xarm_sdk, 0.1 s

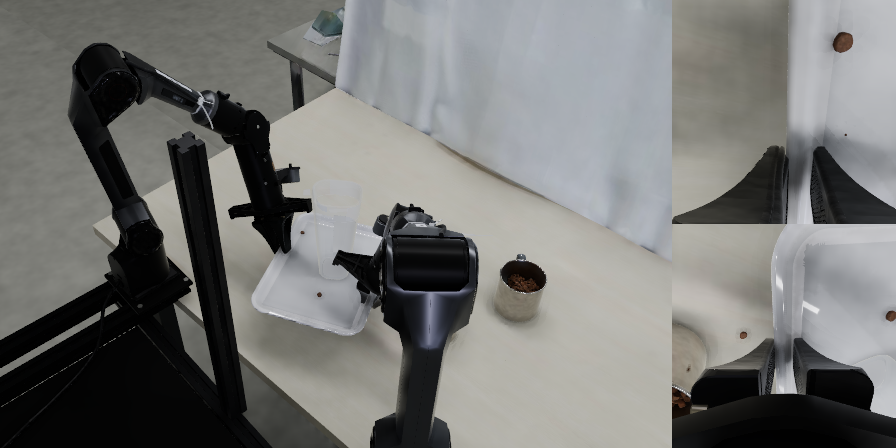R 210 -50 89, 4 31 -95, -41 87 27, 13. L 185 146 93, -9 -44 -90, 41 -84 36, 12. Camera -374 -539 967, 52 51 -68, 70 -71 0
right.set_servo_cartesian([210.0, -50.3, 89.2, 164.2, 9.2, -157.6])
right.set_gripper_position(112)
left.set_servo_cartesian([185.0, 146.2, 93.5, 157.9, 14.8, 20.3])
left.set_gripper_position(101)

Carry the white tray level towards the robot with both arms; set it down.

right.set_servo_cartesian([188.4, -80.2, 88.5, 164.7, 10.9, -156.5])
right.set_gripper_position(0)
left.set_servo_cartesian([162.7, 117.2, 92.5, 157.1, 14.3, 20.8])
left.set_gripper_position(0)
